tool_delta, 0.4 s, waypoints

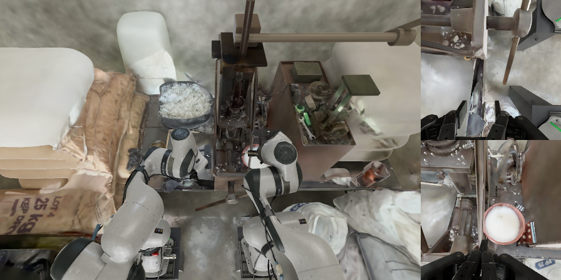R 226 878 493, 0 87 49, 100 0 1, 1. L -67 1002 446, 12 99 -1, 3 -1 -100, 48. Camera 1266, 0 84 54, 100 0 0

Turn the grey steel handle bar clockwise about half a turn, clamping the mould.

R500500500500500500499 L548564615501493501500
